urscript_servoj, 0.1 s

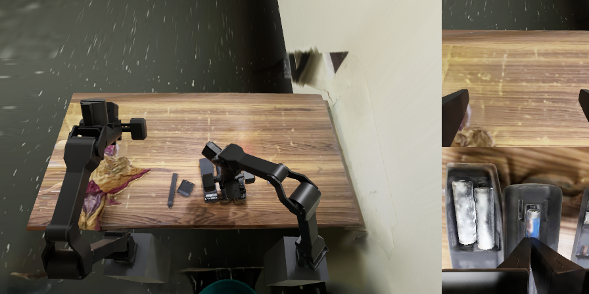R joints 48 115 82 -57 0 -145, 246 -37 32, -1 0 -100, -22 98 0, 0. L joints 0 70 74 -45 -1 -1, 350 309 288, 76 1 -64, 2 -100 1, 86. Camera -127 -8 972, 50 0 -86, 2 -100 1
servoj([0.8444, 2.0057, 1.4280, -1.0010, 0.0015, -2.5255]) # right
rq_move(255) # right
servoj([-0.0035, 1.2171, 1.2969, -0.7819, -0.0103, -0.0255]) # left
rq_move(0) # left

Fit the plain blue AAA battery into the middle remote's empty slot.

servoj([0.8000, 1.9922, 1.4718, -1.0722, -0.0036, -2.5795]) # right
